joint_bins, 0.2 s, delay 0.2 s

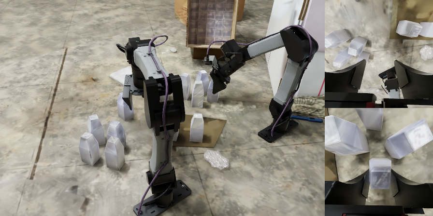R joints 1 85 48 -18 -23 -29, 337 -251 65, 52 40 -75, 62 -79 0, 49. L joints -20 83 85 -74 5 18, 257 213 204, 26 -19 -95, -62 -78 -1, 78. Camera -499 677 836, 65 -48 -59, -59 -81 0

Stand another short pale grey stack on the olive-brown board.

128 123 132 120 128 128 16 138 128 132 123 130 133 231
